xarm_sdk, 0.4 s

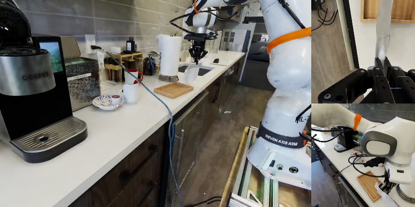R 488 -484 177, 0 0 -100, 99 -11 0, 9. Camera 86 638 375, 48 -77 -41, -83 -55 6
arm.set_servo_cartesian([488.3, -484.4, 176.6, 179.9, 0.0, 83.4])
arm.set_gripper_position(85)

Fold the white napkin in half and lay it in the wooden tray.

arm.set_servo_cartesian([488.1, -471.4, 176.4, 179.9, 0.0, 83.4])
arm.set_gripper_position(4)
